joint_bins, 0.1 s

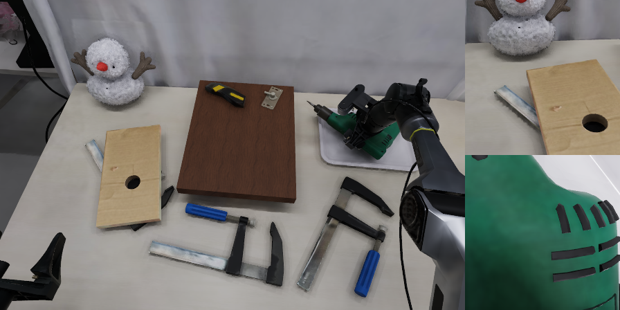R joints -3 149 -133 4 57 -56, 592 -323 39, 36 3 -93, 74 -62 27, 78. L joints 0 1 -2 3 18 -1, 180 305 210, 97 3 -22, 2 -100 -3, 100. Camera 90 -34 664, 53 6 -85, 11 -99 0

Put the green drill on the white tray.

128 128 129 128 128 127 98 128 128 128 128 128 128 255
